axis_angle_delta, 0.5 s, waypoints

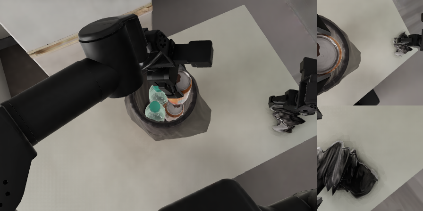R 235 -468 67, 0 0 -100, -59 -81 0, 106. L 376 -103 353, -21 -37 -91, -87 50 -1, 58. Camera 157 42 1050, 25 -10 -96, -37 -93 0

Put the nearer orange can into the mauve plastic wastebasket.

right position: 0.0 0.0 0.0; gripper: 10.6
left position: -0.1 0.0 -7.0; rotation: 0.57 0.73 -0.38 0.2; gripper: 5.3
